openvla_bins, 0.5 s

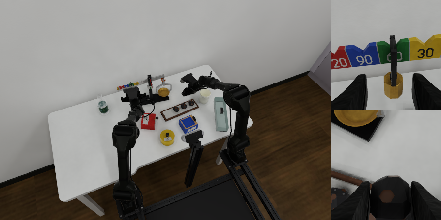R 127 -109 1384, -42 22 88, 73 -50 47, 33. L -201 -119 1322, -25 -61 75, 97 -21 15, 39. Camera 1181, 0 -58 -81

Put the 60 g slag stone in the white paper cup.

179 127 131 102 158 114 57 128 128 128 128 128 128 106
